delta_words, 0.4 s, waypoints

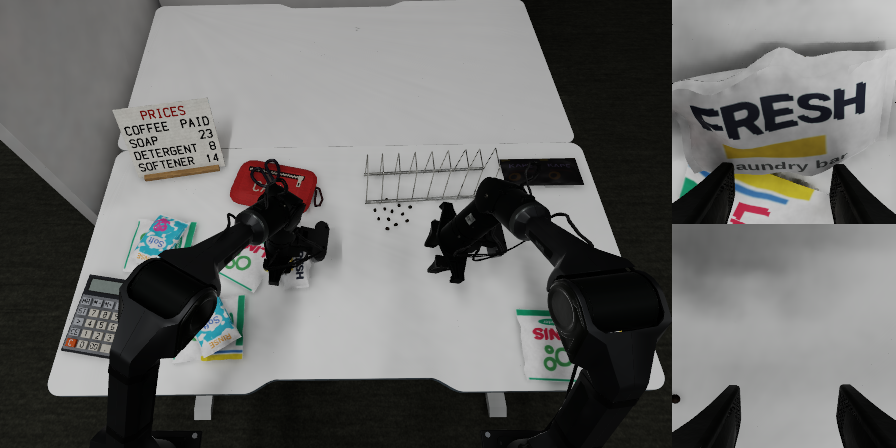R 185 786 352, -31 95 -1, -1 -2 -100, 52. L -134 827 367, -14 99 2, -11 0 -99, 51. Camera 861, -2 88 48, 100 2 0

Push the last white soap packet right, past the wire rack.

R right 0 open 1 L right 49 down 14 near 9 tipnear 1 ccw 4 tipright 4 open 1
